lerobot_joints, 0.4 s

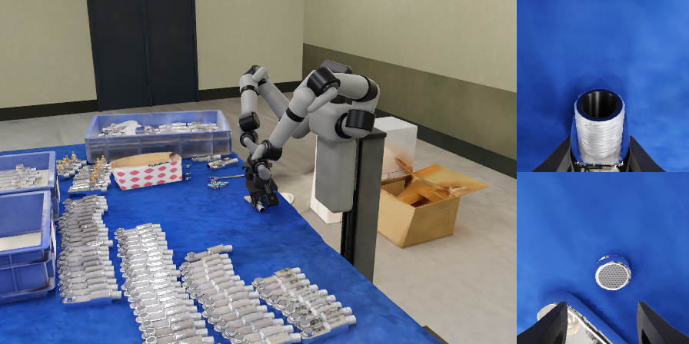R joints 40 160 88 -132 -23 -56 -22, 287 -30 46, 0 5 -100, -83 55 3, 39. L joints -109 24 -128 -101 -106 -9 20, 321 71 23, 3 -29 -96, 100 7 1, 28. Camera 910 1703 780, -32 -88 -34, -94 34 0
{"right_j1.pos": 39.7, "right_j2.pos": 159.8, "right_j3.pos": 87.8, "right_j4.pos": -131.6, "right_j5.pos": -23.1, "right_j6.pos": -55.8, "right_j7.pos": -22.1, "right_grip.pos": 44, "left_j1.pos": -109.4, "left_j2.pos": 23.7, "left_j3.pos": -127.6, "left_j4.pos": -100.9, "left_j5.pos": -106.5, "left_j6.pos": -8.9, "left_j7.pos": 19.7, "left_grip.pos": 32}

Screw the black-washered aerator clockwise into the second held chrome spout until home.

{"right_j1.pos": 37.8, "right_j2.pos": 158.6, "right_j3.pos": 84.6, "right_j4.pos": -132.7, "right_j5.pos": -3.0, "right_j6.pos": -48.1, "right_j7.pos": -38.8, "right_grip.pos": 45, "left_j1.pos": -109.4, "left_j2.pos": 23.7, "left_j3.pos": -127.6, "left_j4.pos": -100.9, "left_j5.pos": -106.4, "left_j6.pos": -8.9, "left_j7.pos": 19.7, "left_grip.pos": 17}
